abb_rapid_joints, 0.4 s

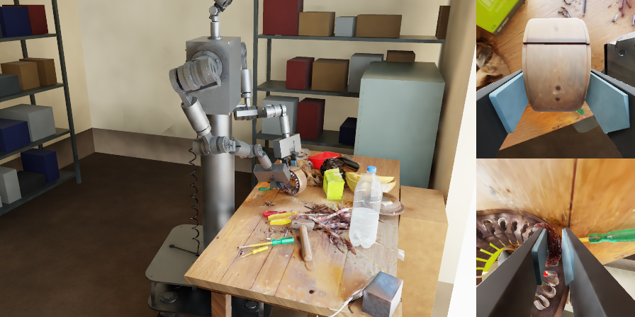R joints 108 -113 13 40 -3 -32 6, 299 82 45, 32 51 -80, -94 27 -20, 15. L joints -97 -102 154 -91 5 95 -29, 344 105 135, 17 -12 -98, -56 -83 0, 55. Torso joints 119. Base. Camera 422 -1823 879, -16 93 -34, 99 17 0
T_ROB_R: MoveAbsJ [108.0,-112.9,13.2,40.0,-2.6,-32.0,5.8], vmax, fine, tool0;
T_ROB_R: g_MoveTo 15.4;
T_ROB_L: MoveAbsJ [-97.4,-102.4,154.0,-90.6,5.0,94.5,-29.5], vmax, fine, tool0;
T_ROB_L: g_MoveTo 54.6;
Set_torso [119.2];
Set_base [0.0,0.0,0.0];

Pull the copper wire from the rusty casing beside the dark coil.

T_ROB_R: MoveAbsJ [106.5,-110.5,13.4,44.8,-3.5,-33.6,6.0], vmax, fine, tool0;
T_ROB_R: g_MoveTo 0.0;
T_ROB_L: MoveAbsJ [-97.4,-102.4,154.0,-90.6,5.0,94.5,-29.6], vmax, fine, tool0;
T_ROB_L: g_MoveTo 13.7;
Set_base [0.0,-0.1,0.0];
